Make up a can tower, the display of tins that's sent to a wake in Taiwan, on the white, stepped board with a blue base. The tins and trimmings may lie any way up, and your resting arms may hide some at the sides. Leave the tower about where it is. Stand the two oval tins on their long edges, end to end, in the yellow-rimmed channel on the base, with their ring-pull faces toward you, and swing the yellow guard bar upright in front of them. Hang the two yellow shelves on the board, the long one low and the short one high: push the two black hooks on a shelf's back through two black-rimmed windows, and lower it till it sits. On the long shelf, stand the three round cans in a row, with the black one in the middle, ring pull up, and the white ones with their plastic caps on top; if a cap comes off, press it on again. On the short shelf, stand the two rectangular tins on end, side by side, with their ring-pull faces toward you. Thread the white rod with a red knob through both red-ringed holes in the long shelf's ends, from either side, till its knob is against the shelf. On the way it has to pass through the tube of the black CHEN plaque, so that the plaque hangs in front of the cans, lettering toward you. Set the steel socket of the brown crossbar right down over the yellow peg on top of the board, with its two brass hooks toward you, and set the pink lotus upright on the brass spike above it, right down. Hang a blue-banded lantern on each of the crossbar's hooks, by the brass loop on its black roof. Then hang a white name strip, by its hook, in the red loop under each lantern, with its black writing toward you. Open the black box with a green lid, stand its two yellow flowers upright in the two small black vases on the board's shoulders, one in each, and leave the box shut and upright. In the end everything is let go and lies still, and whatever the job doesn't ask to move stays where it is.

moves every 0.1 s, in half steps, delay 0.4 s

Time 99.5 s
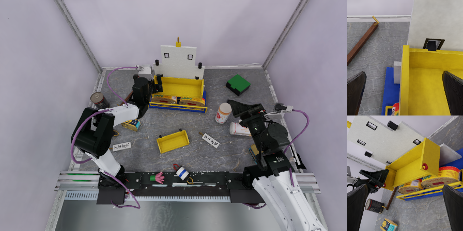C560 R559646347482502598559580509084 L464667404511516598599489490083

R510560498430498464500 L475476386504512451500
R511556496430498464500 L472484382503512453500
R512554492430498464500 L471500384499510458500
R512554488430498464500 L472516387494510460500
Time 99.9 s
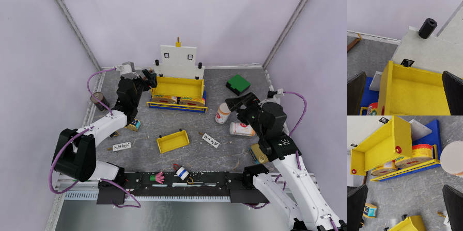C560 R558652351483536592570570485084 L460649393515502599590459487083

R515548485432498465500 L475528390492508464500
R518548484432498465500 L475538394489508466500
R518548484432498465500 L479540405487508470500
R519548482434498466500 L480542418485508474500
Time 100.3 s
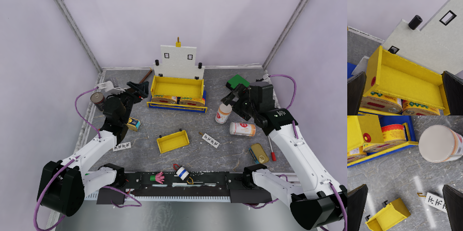C560 R557658354488567573580550466084 L454644375515492598576438483083

R519544482440498468500 L484542434483508479500
R521540483448498470500 L488546444481506485500
R518534489459498475500 L493532457488504492500
R516530494468498479500 L495526467491502500500
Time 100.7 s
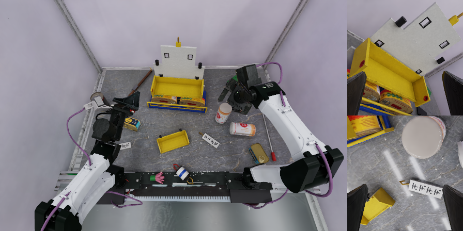C560 R556663357498587549586527456084 L449641358513482597560423477083

R515534496479500488500 L498534484489502506500
R515540496489504495500 L503540497486502511500
R516530490495504498500 L506548505482502511500
R515524487495504496500 L507552508481502513500
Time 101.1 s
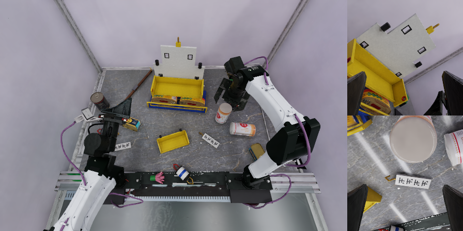C560 R556669360507596527588507454084 L445636347510473596549417472083

R513514486497504497500 L507550508481502513500
R512508488497504497500 L510550507483504514500
R515508487495504496500 L510546507483504512500
R515508485495504496500 L509538504486504511500
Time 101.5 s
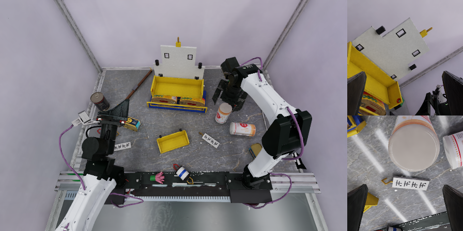C560 R556674361508597523589503454084 L444634345509471595547417470083

R514508484495504496500 L507524503491504509500
R512504488 L504512500495502506500
R510498493
R508492497
